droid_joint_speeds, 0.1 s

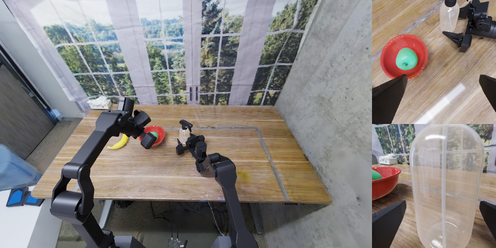R joints 17 146 75 69 -14 0, 571 -34 40, 86 51 -4, 51 -86 -1, 86. L joints -8 101 100 -58 16 31, 427 140 231, 45 -34 -82, -68 -73 -7, 86. Camera -64 -42 797, 71 0 -71, 0 -100 0

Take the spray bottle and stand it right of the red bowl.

[0.00, 0.02, 0.00, 0.00, 0.00, 0.00, 0.01, 0.00, 0.00, 0.00, 0.00, 0.00, 0.00, 0.00]
